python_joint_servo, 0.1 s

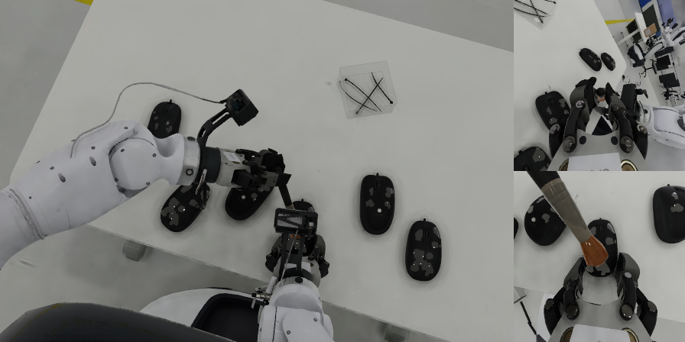R joints -90 -80 42 -81 -71 34 24, 385 -23 21, 70 15 -69, 20 -98 0, 58. L joints 59 -59 -32 -67 5 -31 -26, 456 38 149, 28 -88 -38, -55 -47 69, 14. Camera 137 -27 1121, 31 10 -95, 31 -95 0
right.servo_j([-1.574, -1.397, 0.740, -1.412, -1.246, 0.590, 0.419])
right.gripper.move(0.058)
left.servo_j([1.027, -1.032, -0.550, -1.162, 0.091, -0.538, -0.452])
left.gripper.move(0.014)

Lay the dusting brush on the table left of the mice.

right.servo_j([-1.593, -1.390, 0.734, -1.427, -1.253, 0.599, 0.415])
right.gripper.move(0.017)
left.servo_j([1.033, -1.048, -0.543, -1.156, 0.104, -0.530, -0.441])
left.gripper.move(0.000)
